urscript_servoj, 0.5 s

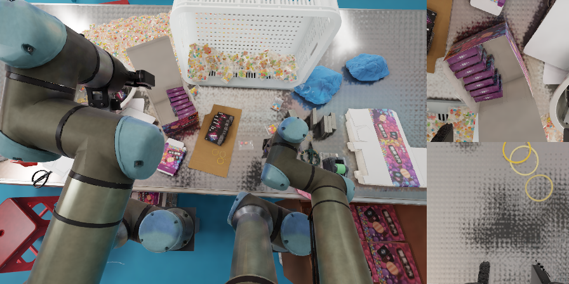R joints 68 -117 151 -125 -90 -120, 264 -167 61, 0 0 -100, -99 -15 0, 36. L joints 74 -126 112 -103 -83 -15, 372 269 417, 46 1 -89, -2 100 0, 88. Camera 34 38 852, 37 2 -93, 1 -100 -2
servoj([1.1840, -2.0337, 2.6412, -2.1851, -1.5702, -2.0956]) # right
rq_move(150) # right
servoj([1.2830, -2.2022, 1.9510, -1.7927, -1.4445, -0.2596]) # left
rq_move(0) # left

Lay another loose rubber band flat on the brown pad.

servoj([0.8020, -2.1538, 2.6821, -2.1116, -1.5663, -2.5035]) # right
rq_move(147) # right
